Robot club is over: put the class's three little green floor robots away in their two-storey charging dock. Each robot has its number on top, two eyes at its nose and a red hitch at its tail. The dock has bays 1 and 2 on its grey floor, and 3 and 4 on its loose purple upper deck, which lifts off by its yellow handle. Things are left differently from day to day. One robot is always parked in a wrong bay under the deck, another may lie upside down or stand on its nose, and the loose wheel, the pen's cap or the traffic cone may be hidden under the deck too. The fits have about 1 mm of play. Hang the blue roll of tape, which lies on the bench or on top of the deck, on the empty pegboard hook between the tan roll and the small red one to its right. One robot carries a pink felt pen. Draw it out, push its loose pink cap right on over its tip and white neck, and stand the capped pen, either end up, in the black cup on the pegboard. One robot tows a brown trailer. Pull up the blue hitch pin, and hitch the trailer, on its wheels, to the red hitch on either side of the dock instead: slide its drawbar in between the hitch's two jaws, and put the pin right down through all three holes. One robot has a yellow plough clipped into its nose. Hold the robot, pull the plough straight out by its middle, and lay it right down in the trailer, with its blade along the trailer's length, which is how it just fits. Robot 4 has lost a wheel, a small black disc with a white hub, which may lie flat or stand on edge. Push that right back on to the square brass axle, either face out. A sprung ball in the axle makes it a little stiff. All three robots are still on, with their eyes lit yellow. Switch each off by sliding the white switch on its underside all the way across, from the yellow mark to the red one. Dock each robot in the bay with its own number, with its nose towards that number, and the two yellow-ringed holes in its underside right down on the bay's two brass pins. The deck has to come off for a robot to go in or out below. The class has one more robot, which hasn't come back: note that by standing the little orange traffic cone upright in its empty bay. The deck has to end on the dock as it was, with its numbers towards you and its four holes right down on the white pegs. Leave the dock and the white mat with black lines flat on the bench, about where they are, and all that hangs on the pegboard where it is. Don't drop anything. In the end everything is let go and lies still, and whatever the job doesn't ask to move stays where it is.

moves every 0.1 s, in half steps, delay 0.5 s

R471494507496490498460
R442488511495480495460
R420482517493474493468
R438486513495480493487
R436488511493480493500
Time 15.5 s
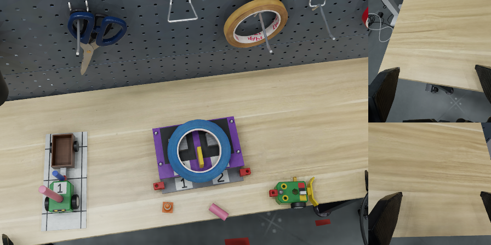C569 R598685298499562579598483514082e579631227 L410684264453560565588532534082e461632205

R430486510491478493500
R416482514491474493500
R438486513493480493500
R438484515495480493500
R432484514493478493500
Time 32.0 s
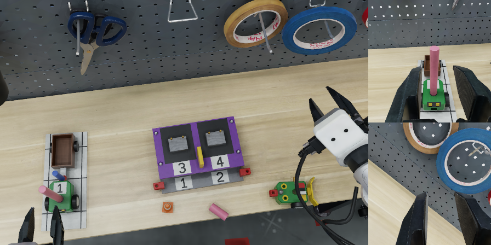C569 R553645317466528590571445544027e579631230 L445661276492518598600502508033e473633197

R457558437469490504500
R467544454475494503500
R467544452475494503500
R462550445473492505500
R455558434469490506500
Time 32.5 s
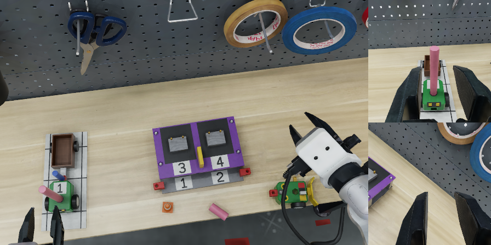C569 R546654308460541582570456556027e578631226 L445661276492518598600502508033e473633197

R468544450475494503500
R466544450475494503500
R462548443473492505500
R454558432469490506500
R468548446473492503500
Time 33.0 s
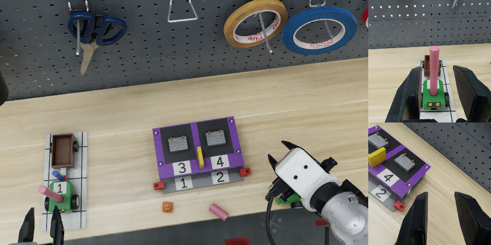C569 R537663298454553571568469567027e577632224 L445661276492518598600502508033e473633197

R466550444473492503500
R465550442471492503500
R461550441471492505500
R466544446473492503500
R476530461482496502500
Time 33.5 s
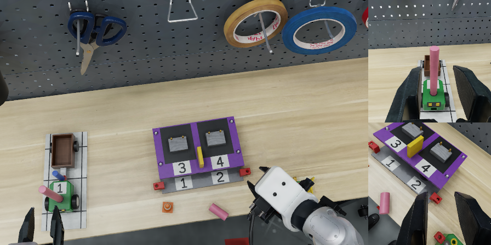C569 R529671289449561560565482574027e574633222 L445661276492518598600502508033e473633197

R483530472488496503500
R484532478490498503500
R484534480492498503500
R486528480492498501500
R486524482494498501500
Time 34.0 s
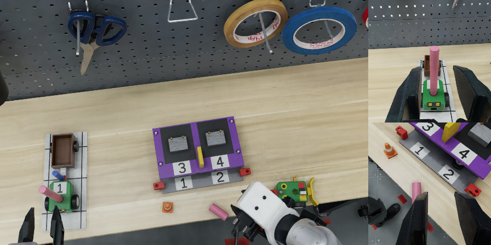C569 R523678281445569548561494579027e572634222 L445661276492518598600502508033e473633197

R488524482494498501500
R488524482494498503500
R488524482494498501500
R488518484494498501500
R490512485494498501500
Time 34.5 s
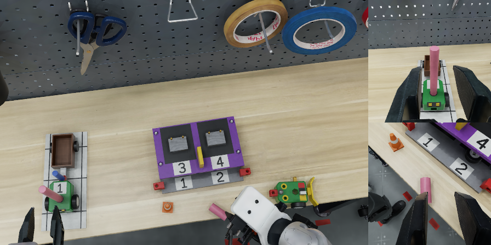C569 R522683280445570545561497579027e570635222 L445661276492518598600502508033e473633197

R494508485
R494506483
R494506485
R494506485
R495506487
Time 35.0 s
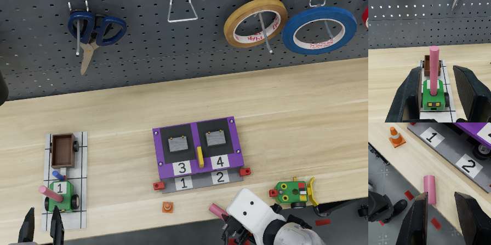C569 R521686279444571544560498580027e569636223 L445661276492518598600502508033e473633197

R497506490
R499504492
R500502496
hold
hold
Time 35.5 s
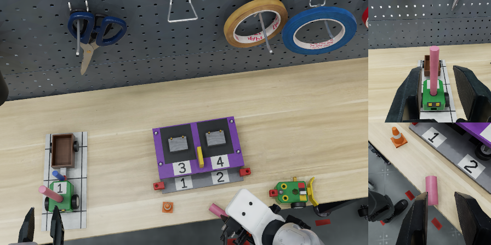C569 R520686278444571543560499580027e569636223 L445661276492518598600502508033e473633197

hold
R494512501500498500500 L498506514
R490520503500494502500 L495510524502502500500
R488522503500494502500 L495512524
R489518505 L496510518
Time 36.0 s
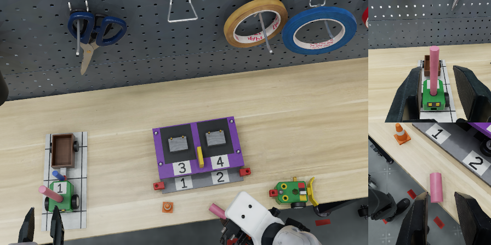C569 R520687277444571542560500580027e569636223 L445661276492518598600502508033e473633197

R489516505 L496506518
R489514507 L496504518
R493508505 L498504518
R496504504 L498504516
L498504518
R498498504 L496504514
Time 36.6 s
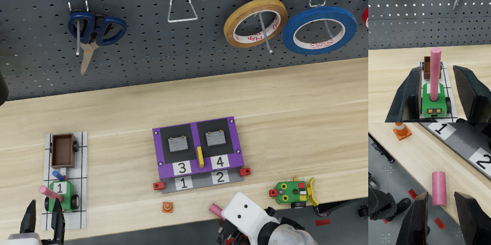C569 R518691278443571540558501581027e567636225 L445663281492517598600501508033e472634201

R498496504 L497504508
R498496504 L498502504
R498496504
R498496504 L500498504
R498498502502500500479 L500498504502500502473
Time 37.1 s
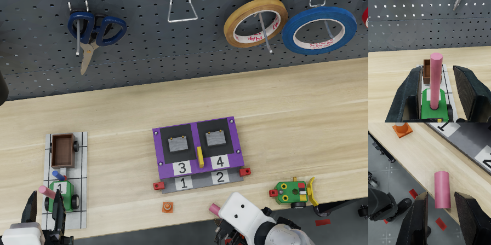C569 R518693277442571539558502582027e566637226 L445664284493517598600501507033e471635203

R500498502502500500479 L500498504502500500473
R500500500500500500490 L500498502502500500486
R500500498500500500493
R502502498500500500493
R502502500500500500493
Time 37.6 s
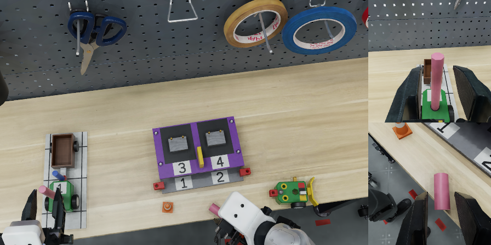C569 R517692278442571540558501582017e566637226 L445664284493518598600501507021e471635204

hold
R502504498
hold
hold
R502484498 L500482500
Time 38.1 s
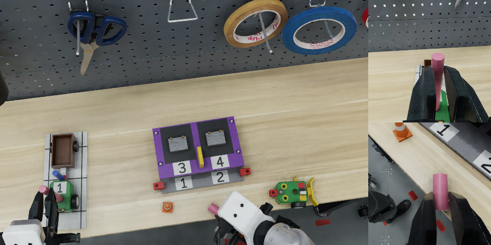C569 R517692278442570540558501582014e566637226 L445664284492517598600501507011e471636204

R500466500 L500462500
R498448500 L500446500
R500446500 L500440502
R502456502503498506490 L502440502
R499468506507494513490 L500440502
R501474510508494517490 L515458510498504486490
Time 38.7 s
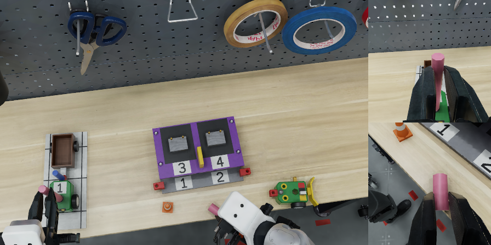C569 R517690278442570541558501581014e567637225 L445662284493517598600502507011e470635203

R497474510508494519490 L532476516493510473490
R499476508508494519490 L546492519490514463490
R501476508508494519490 L552498520491516459490
R501476508510494521490 L554498520491516459490
R501476508510494521490 L554498520491516459490
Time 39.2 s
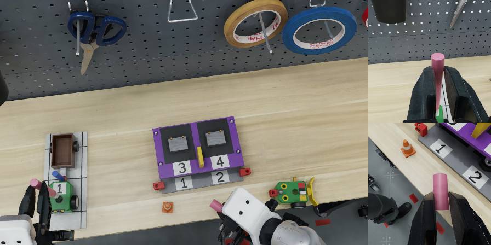C569 R517682279437566541556501583014e570636224 L446650285494517598600501506011e468632198

R501476508510494521490 L556498521491516459490
R501476508510494519490 L556498521491516459490
R503476510508494519490 L556498519491518459490
R503474510508494519490 L556496519491518459490
R503474512510494521490 L556498519489518458490
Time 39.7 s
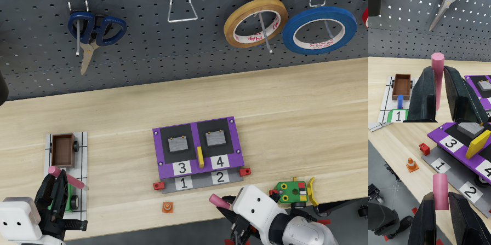C569 R516677280427554541551503586014e572635224 L456649289510523597596473496011e466632200

R503472512512496521490 L556500519489516458490
R498470514510496521490 L556500519489518458490
R494468515510496519490 L556500519489518458490
R488470517506496515490 L552500516491516459490
R486478515505498509490 L547498513492514465490
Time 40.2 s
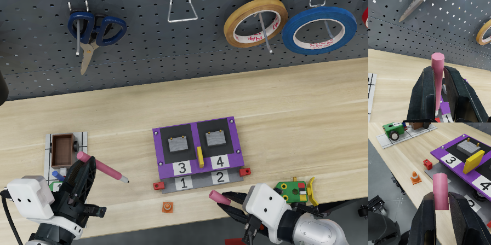C569 R516673281418541540545505589014e573634225 L467648294529522593583446487012e464634206

R488482513503500506490 L541498511494512469490
R493488509 L528498505494508481490
R493490507 L524498505496506483490
R493490507 L522494505498506484490
R491490509 L523494507498508482490
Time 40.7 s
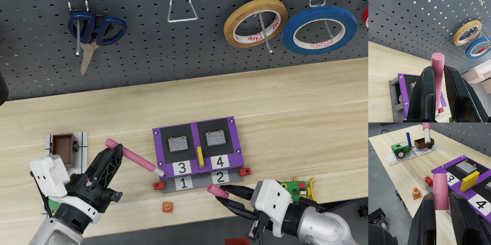C569 R514668284412529538541505591014e572635226 L478647299544518588564425483012e464636213

R489488509 L523494507498508484490
R489490507 L525492507498508484490
R491490507 L525492507498508484490
R493490505 L520494504499506488490
R495492505 L512496501499504492490
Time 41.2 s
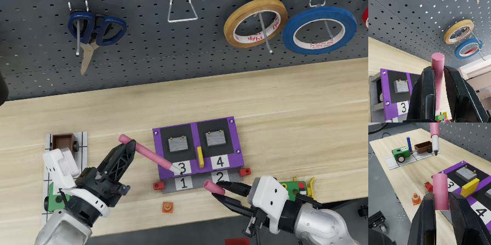C569 R513667284412528538541505591014e572635227 L482647300549516585555418483012e465637216

R498494504 L508494501501502494490
R498494504 L508492501503502494490
R500494504 L506492501
R500494504 L506492501
R500496504 L506494501
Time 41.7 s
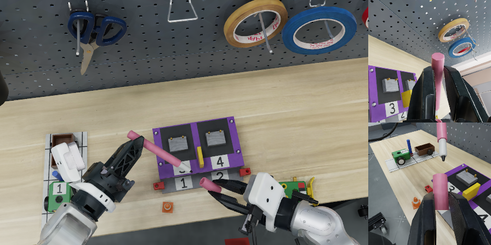C569 R512666285412528538541505591014e571635228 L485648301554514583548414483012e466637218

R500496504 L504494500
L504496500
hold
hold
hold
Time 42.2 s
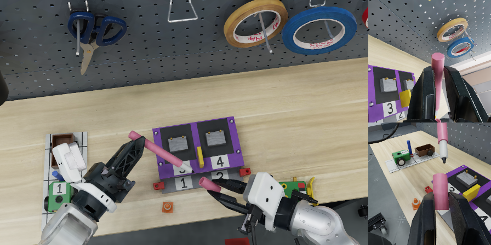C569 R511665285412528538541505591014e571635228 L485647301554513583547413483012e466637218

R498496504498500498490
R495494507499498494490
R495492511499498492490
R497494512499496492490
R493496507499498494490
R489496505
R488494503
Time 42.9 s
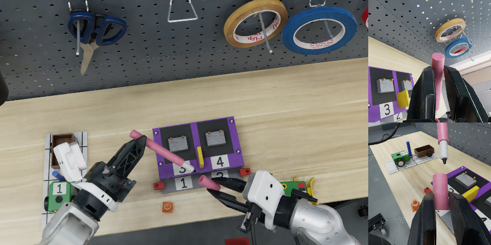C569 R511665286412528538541505591014e571635229 L486646301555512583546413482012e466637218

R485494504
R479490506
R475488509
R473484509 L502504498498502500490
R473480511504498500490 L504508496
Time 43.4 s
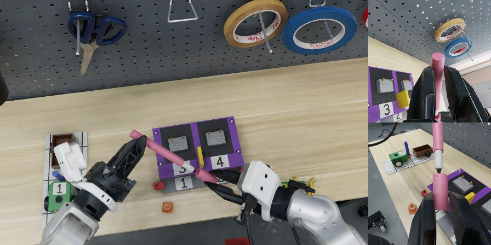C569 R509663289413531537541505591014e571635231 L486646301555512583546413482012e466637218

R475474509507496505490 L511514491494506499490
R473468509509496509490 L520520486490508499490
R477466507511496509490 L522526482488508499490
R471456509513496514490 L527532479486512498490
R473458509513496514490 L527530479486512498490
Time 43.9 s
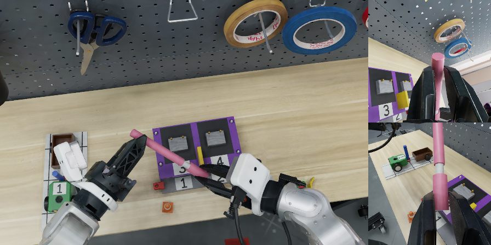C569 R505661291413533537541505591014e569636233 L486646301555511583546413482012e466637218

R475460507513496514490 L527530479486512498490
R483470504511496509490 L520522482490510499490
R488476503509496505490 L516516486492508499490
R492482501508498503490 L511512489494506499490
R494486499506498503490 L507510491496504502490
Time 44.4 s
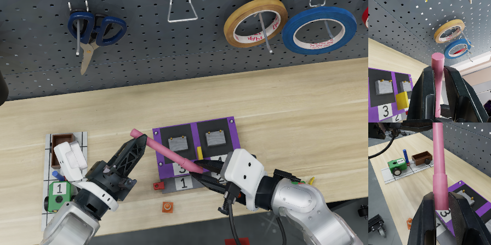C569 R504659292413532537541504591014e568636235 L486646302554511583545413482011e466637218

R494486499506498503490 L507510491496504502490
R496490500 L503506494
R498496498502498500490 L500506496498502502490
R500502496 L498504498498500502490
R502504496500500498490 L494502497
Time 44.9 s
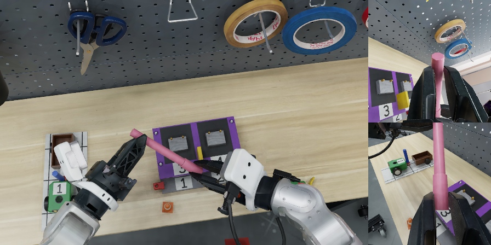C569 R504660291413532537541505591014e568636235 L486646302554511583546413482011e466637218

R502504498 L496502498
L496502498
L496502500
L496502500
L496502500
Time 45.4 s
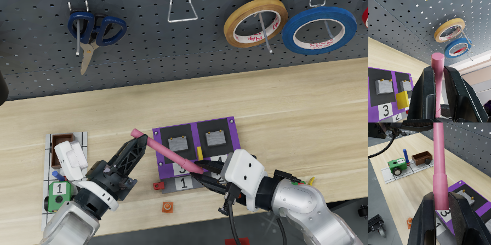C569 R504659291413531537541504591014e568636234 L486646301555512583546413482011e466637219

L496502500
hold
hold
R500500500500500500514
R500500500500500500512
R500498500500500500509
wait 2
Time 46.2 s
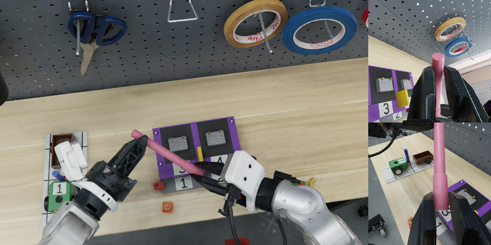C569 R504660291413532537540505591014e568636234 L486646301555513582546413482011e466637219

hold
hold
hold
hold
hold
R502500498 L494502501
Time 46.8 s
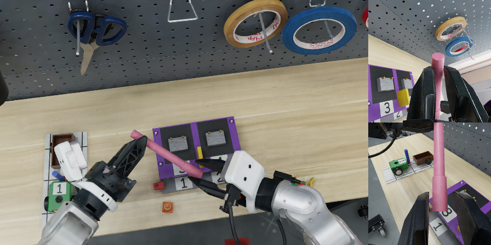C569 R504659291412531537540504591025e568636234 L486647301555513582546413483012e465637219

R506500499 L487504505
R508498497 L483506506
R508498497 L483506508
R508498497 L477478509511498509490
R506500497 L468448512520496518490
R506500497 L471440511522496521490
R506498497 L470434513522496523490
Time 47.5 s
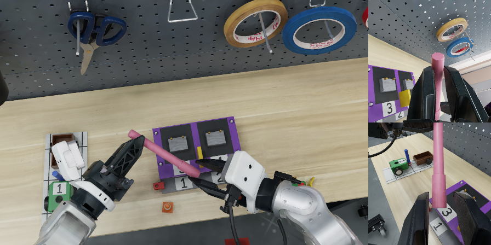C569 R504659291413532537541504591025e568636234 L484647302555513582546413483012e464637219

R506498497 L468430512523496525490
R506498497 L471436511520496522490
R504498496 L471434511522496521490
R506498497 L468428512524496523490
R504498496 L471436511520498520490
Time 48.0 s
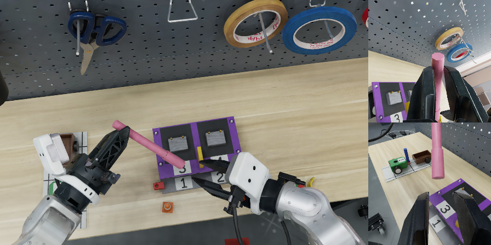C569 R506659290413532538541503591025e569636233 L479640304552510585555421475012e461635220

R506498497 L469434510520496520490
R506498497 L464430512520496522490
R506498497 L467432510520496522490
R506498497 L464430512518494522490
R506500497 L462428512515494524490
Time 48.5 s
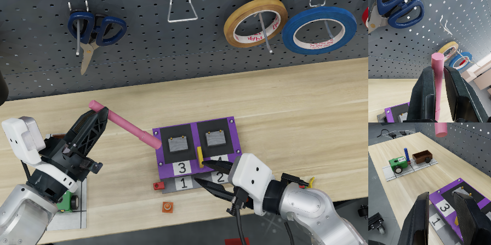C569 R507659290413532538541503591025e570635233 L473627306549506587568435466012e456632222

R506500497 L458426513515492526490
R504498496 L456428513513492524490
R504498496 L454428513511490523490
R506498497 L450424514509488525490
R506500497 L463450510506492517490
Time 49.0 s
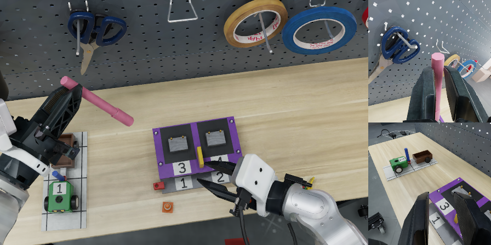C569 R508658289413532538541503591025e571635232 L466611309546503589580455460012e450626226

R504498496 L458454511504490517490
R504498496 L454448513505490523490
R506498497 L450438514507488527490
R508500497 L442456517501490530490
R508498497 L431468522498488536490
